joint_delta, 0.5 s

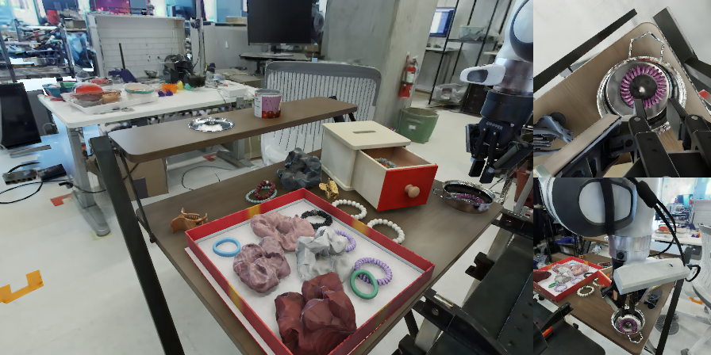R joints -41 30 9 -130 -11 158 -81, 451 -263 74, -1 1 -100, -86 52 2, 27. Camera 278 428 336, 69 -55 -46, -61 -79 4

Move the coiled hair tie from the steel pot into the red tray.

R507513493522494500496499
